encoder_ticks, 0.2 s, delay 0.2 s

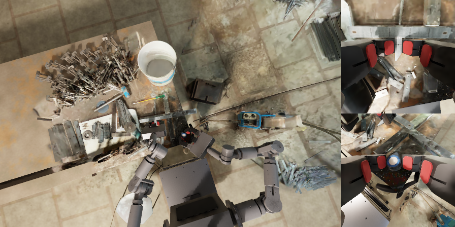R joints -25 62 19 -111 47 73 40, 507 -90 34, 50 39 -77, 60 -80 -1, 19. L joints -151 -110 146 -41 -26 78 -43, 668 115 2, 35 -7 -93, -20 -98 0, 2. Camera 576 4 1420, 9 -3 -100, -30 -96 0
1765,2752,2269,786,2582,2875,2504,19,328,798,3709,1579,1752,2938,1556,2

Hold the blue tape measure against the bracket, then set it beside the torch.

1758,2762,2237,767,2534,2876,2555,9,330,792,3710,1596,1755,2925,1554,0
